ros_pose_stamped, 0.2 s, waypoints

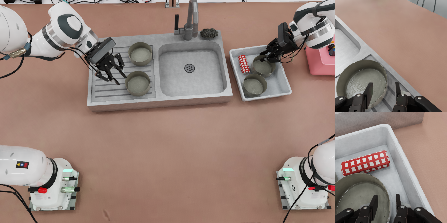R 594 -458 38, 6 60 -80, 99 -16 -4, 34. L 391 243 171, -45 -55 -71, -77 63 0, 41. Camera -99 33 1037, 36 1 -93, 0 -100 -1
right_pose: {position: {x: 0.5938, y: -0.4576, z: 0.0376}, orientation: {x: -0.726, y: -0.610, z: -0.229, w: 0.221}}
right_gripper: {position: 0.0344}
left_pose: {position: {x: 0.3909, y: 0.2426, z: 0.1709}, orientation: {x: 0.396, y: -0.834, z: 0.164, w: 0.346}}
left_gripper: {position: 0.0408}

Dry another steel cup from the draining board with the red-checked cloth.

right_pose: {position: {x: 0.5924, y: -0.4643, z: 0.0573}, orientation: {x: -0.726, y: -0.610, z: -0.229, w: 0.221}}
right_gripper: {position: 0.0341}
left_pose: {position: {x: 0.3909, y: 0.2425, z: 0.1709}, orientation: {x: 0.397, y: -0.834, z: 0.164, w: 0.346}}
left_gripper: {position: 0.0407}
